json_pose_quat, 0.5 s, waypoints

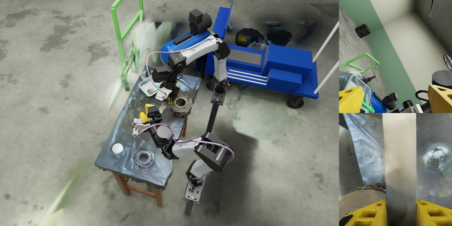R 257 -10 170, 6 32 -95, 99 -17 0, 26. L 318 143 260, 70 -69 18, -40 -17 90, 65. Camera 9 727 1187, 17 -54 -82, -95 -30 0
{"right": {"position": [0.257, -0.010, 0.170], "rotation": [0.103, -0.755, -0.635, -0.126], "gripper": 0.026}, "left": {"position": [0.318, 0.143, 0.260], "rotation": [0.634, 0.629, 0.122, 0.433], "gripper": 0.065}}

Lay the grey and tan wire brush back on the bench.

{"right": {"position": [0.326, 0.001, 0.150], "rotation": [0.086, -0.826, -0.544, -0.120], "gripper": 0.000}, "left": {"position": [0.318, 0.143, 0.259], "rotation": [0.634, 0.629, 0.119, 0.434], "gripper": 0.066}}
